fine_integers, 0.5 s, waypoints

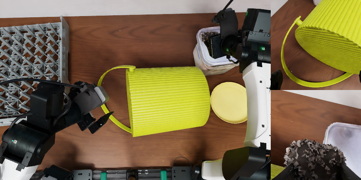R 439 -283 282, 65 19 -73, 28 -96 0, 44. L 235 81 290, 47 -62 -63, -84 -53 -10, 91. Camera 66 -15 885, 32 -1 -95, -3 -100 0
43883,-28328,28210,-28044,-4074,-11020,4355,23469,8054,29002,22255,-12935,11308,9060

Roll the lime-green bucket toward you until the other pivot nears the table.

46844,-32817,22453,-29189,-1287,-10335,3686,23458,8044,29018,22247,-12949,11315,9060
